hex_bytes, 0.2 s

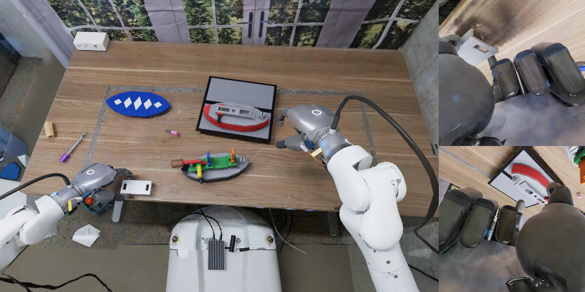R 156 604 316, -14 98 15, -22 12 -97, 42, tips -71 -138 228, -69 -191 229, -31 -144 132, -12 -150 119, 3 -158 114. L -322 821 235, 26 97 0, 4 -1 100, 44, tips -72 138 223, -71 194 223, -29 146 128, -12 151 120, 5 160 111. Camera 855, -1 91 42, 100 2 0

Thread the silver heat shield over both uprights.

80080080080080080088D8008008008008008008008008008008008008008008007508DF60169A7F275DFFF800800800800800800800800800800800800800800800
